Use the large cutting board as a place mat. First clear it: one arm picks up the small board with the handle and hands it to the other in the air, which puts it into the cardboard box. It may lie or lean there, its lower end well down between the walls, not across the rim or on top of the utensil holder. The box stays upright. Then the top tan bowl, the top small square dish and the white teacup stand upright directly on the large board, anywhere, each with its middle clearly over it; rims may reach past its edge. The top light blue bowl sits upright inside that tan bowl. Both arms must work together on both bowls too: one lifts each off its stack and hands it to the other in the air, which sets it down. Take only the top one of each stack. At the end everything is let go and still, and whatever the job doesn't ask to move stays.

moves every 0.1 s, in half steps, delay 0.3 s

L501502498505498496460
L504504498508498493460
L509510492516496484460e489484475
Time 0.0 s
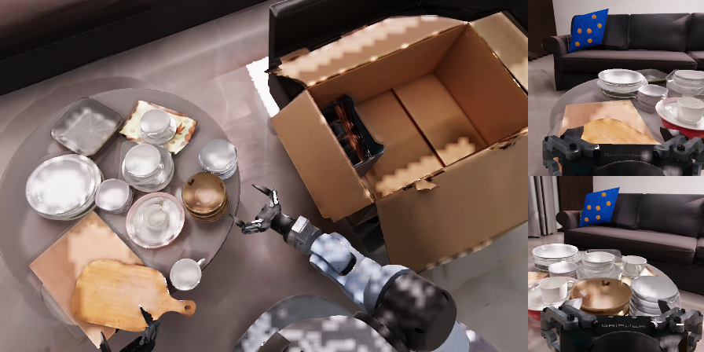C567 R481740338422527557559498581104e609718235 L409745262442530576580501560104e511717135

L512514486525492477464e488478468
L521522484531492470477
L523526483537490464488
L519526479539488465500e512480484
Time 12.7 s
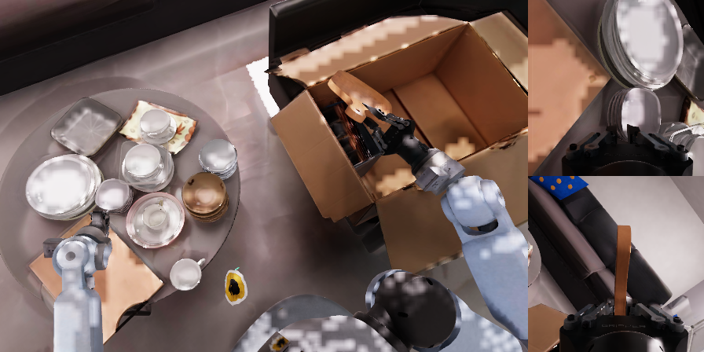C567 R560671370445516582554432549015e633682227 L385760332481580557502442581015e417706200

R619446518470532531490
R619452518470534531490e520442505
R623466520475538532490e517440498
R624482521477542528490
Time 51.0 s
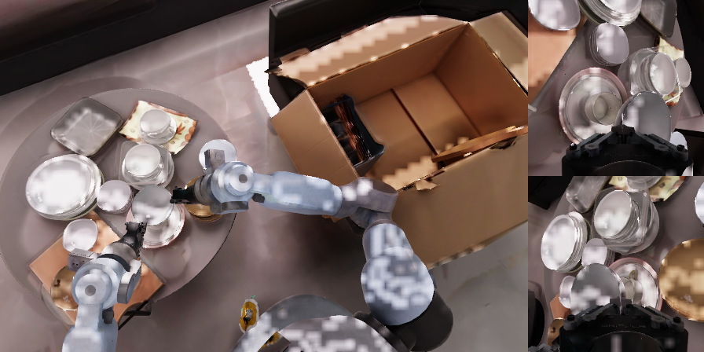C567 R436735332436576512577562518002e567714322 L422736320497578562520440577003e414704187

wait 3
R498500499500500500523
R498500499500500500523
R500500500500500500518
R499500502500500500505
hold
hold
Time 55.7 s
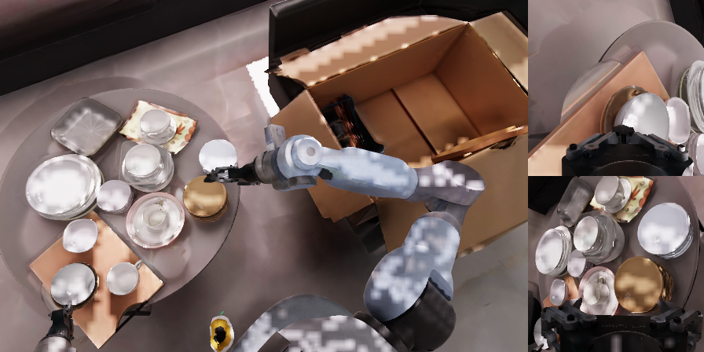C567 R470724342436576512576562518103e605691323 L368763271470576557494439579003e421694143

L501504498
L502506497
L501504498
L501504498
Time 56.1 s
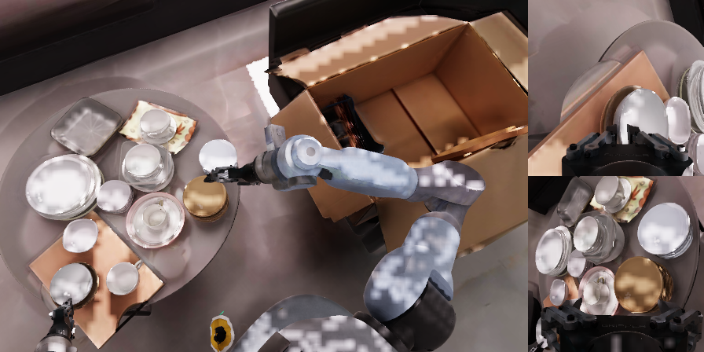C567 R470724342436576512576562518103e605691323 L369764271470576557494439579015e421695143

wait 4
L502492492
L505484487
L513462473
L522444462
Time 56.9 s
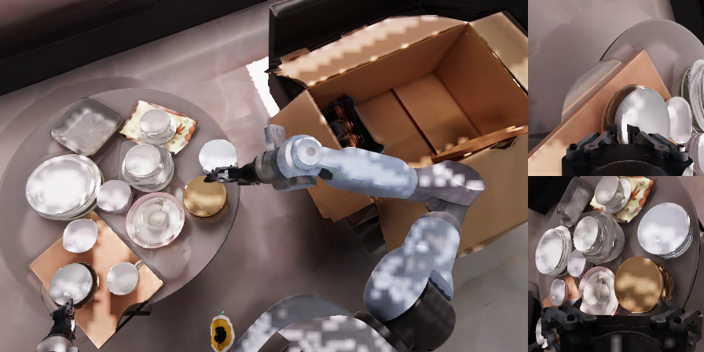C567 R470724342436576512576562518103e605691323 L369764270470577557494439579015e422693142

L524418454500502500540
L529402454500502500540
L522404462501500503540
L522420469501502503540e508420463
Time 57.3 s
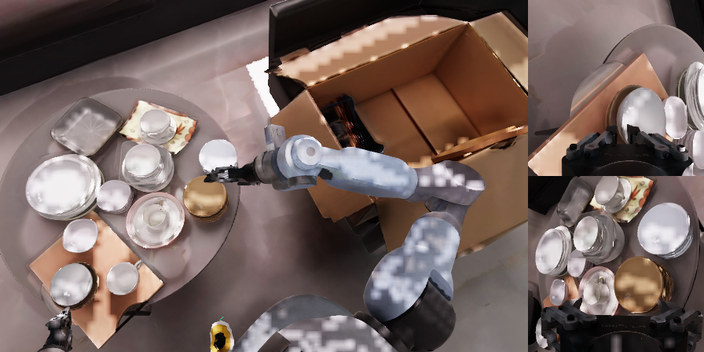C567 R470724342436576512576562518103e605691323 L373751261471577557493439579036e422680133

L518448480500502500540e507446476
L511468488500502500533
L505484496500502500518
L500494500500500500507
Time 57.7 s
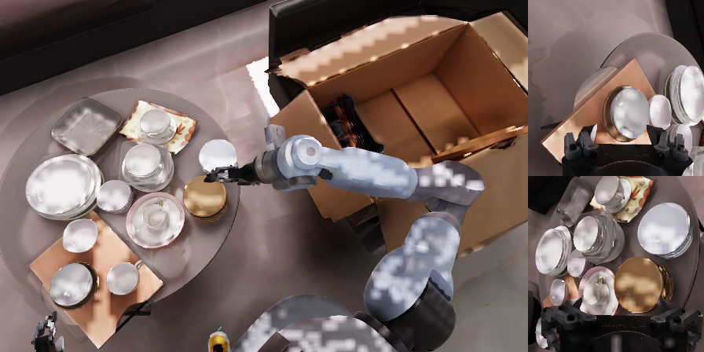C567 R470724342436576512576562518103e605691323 L377737255471577557493439579091e422667127

L503498502
L502496504
L501496503
L501496503
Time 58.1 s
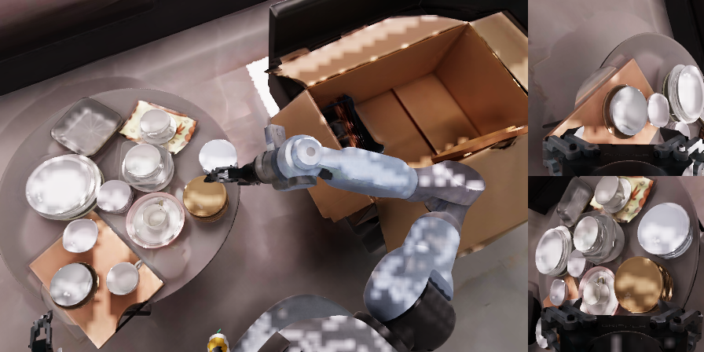C567 R470724342436576512576562518103e605691323 L377736255471577556493439579103e423663126

hold
hold
hold
hold
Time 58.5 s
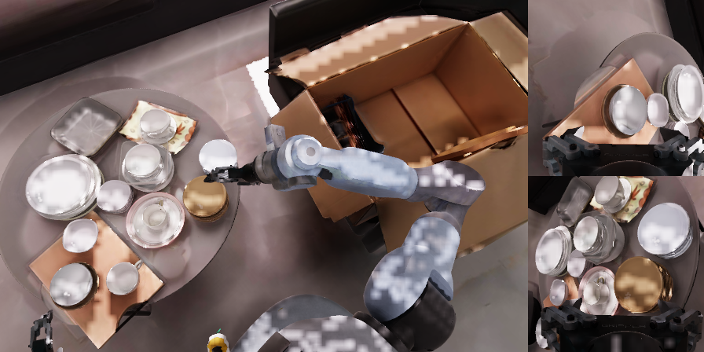C567 R470724342436576512576562518103e605691323 L377736255471577557493439579103e423663126

hold
hold
hold
hold
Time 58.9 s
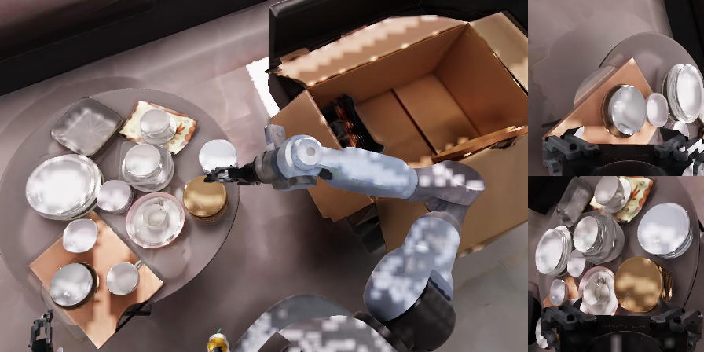C567 R470724342436576512576562518103e605691323 L377736255471577557493439579103e423663126

hold
hold
hold
hold
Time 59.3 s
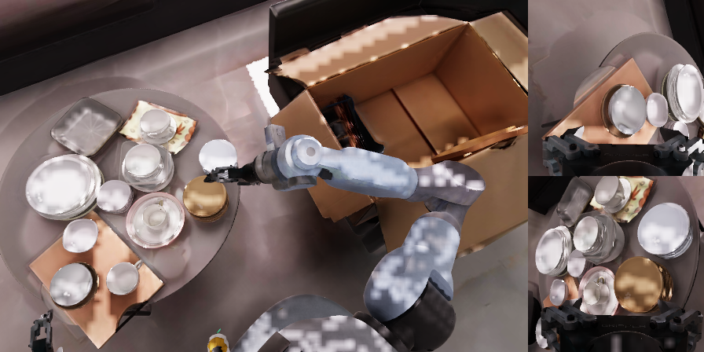C567 R470724342436576512576562518103e605691323 L377736255471577557493439579103e423664126

done
